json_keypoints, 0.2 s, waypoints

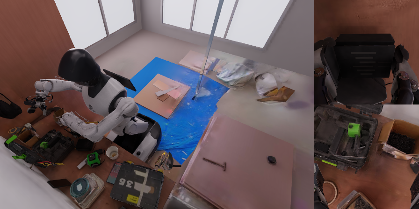R 357 -445 281, 77 31 -57, 39 -92 3, 120. L 244 -199 58, -2 -10 -99, -99 17 0, 68. Camera 473 769 1278, -55 -34 -76, -53 85 0
{"right": {"points": [264.8, -481.9, 349.0, 329.3, -380.6, 279.1, 383.8, -509.7, 282.9]}, "left": {"points": [246.7, -186.4, 177.1, 201.0, -191.2, 57.8, 287.9, -205.8, 57.6]}}

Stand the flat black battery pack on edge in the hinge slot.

{"left": {"points": [247.7, -187.1, 191.4, 221.9, -195.6, 72.1, 268.8, -203.9, 72.0]}}
